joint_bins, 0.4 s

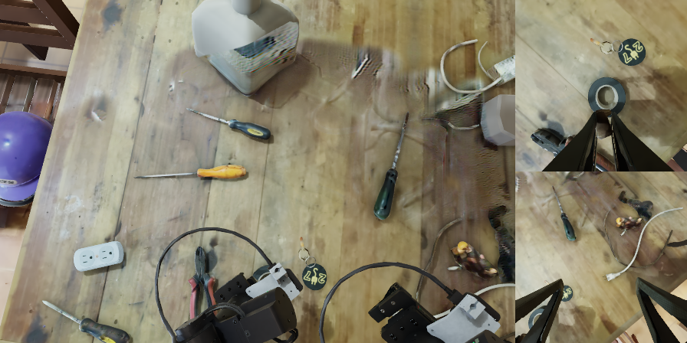R joints -35 85 68 -39 0 0, 314 -453 176, 45 -32 -83, -58 -82 0, 98. L joints -56 129 105 -43 -4 -10, 303 -200 66, 27 -27 -92, -72 -70 0, 21. Camera 385 -163 744, 21 -1 -98, 11 -99 4

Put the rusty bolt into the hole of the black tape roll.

128 128 128 128 128 128 254 128 128 127 128 129 128 41
